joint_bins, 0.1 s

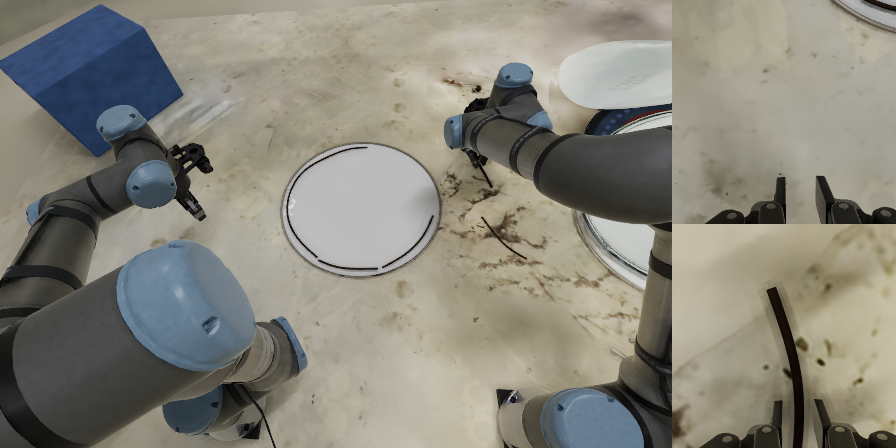R joints -77 -129 -85 -56 90 -11, 704 -304 14, 0 0 -100, 40 -92 0, 24. L joints -54 -84 -120 -66 90 77, 415 463 171, 0 0 -100, -67 -74 0, 24. Camera -7 3 873, 49 12 -86, 7 -99 -10

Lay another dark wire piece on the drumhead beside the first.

128 128 128 127 128 128 0 128 128 128 128 128 128 69
